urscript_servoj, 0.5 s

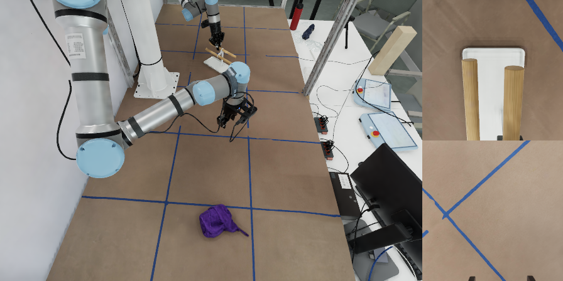R joints 67 -85 116 -98 136 73, 464 -492 242, -5 12 -99, -66 -75 -6, 59. L joints -32 -99 -116 -112 -105 -211, 392 269 129, 20 -17 -97, 65 76 0, 16. Camera 424 -1127 1005, -3 57 -82, 100 6 1
servoj([1.1683, -1.4878, 2.0273, -1.7170, 2.3813, 1.2721]) # right
rq_move(84) # right
servoj([-0.5594, -1.7199, -2.0198, -1.9600, -1.8363, -3.6886]) # left
rq_move(208) # left

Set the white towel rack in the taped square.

servoj([0.9227, -1.2330, 2.1033, -1.7698, 2.3140, 2.1007]) # right
servoj([-0.6020, -1.7656, -2.1129, -1.8193, -1.8879, -3.6018]) # left
rq_move(255) # left
